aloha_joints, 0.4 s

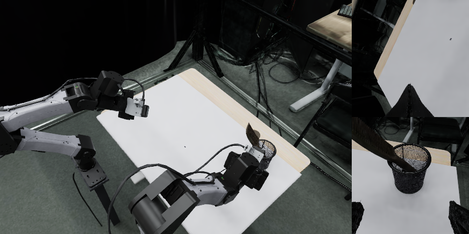R joints 0 93 46 17 -12 -7, 451 -198 155, 84 20 -50, 24 -97 1, 93. L joints -12 43 44 -36 0 55, 264 176 253, 79 -16 -59, -59 -46 -67, 0. Camera -49 -412 953, 40 52 -75, 79 -61 0
[-0.202, 0.752, 0.762, -0.635, -0.007, 0.955, 0.00, -0.003, 1.619, 0.798, 0.292, -0.216, -0.128, 0.99]

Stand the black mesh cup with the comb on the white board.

done
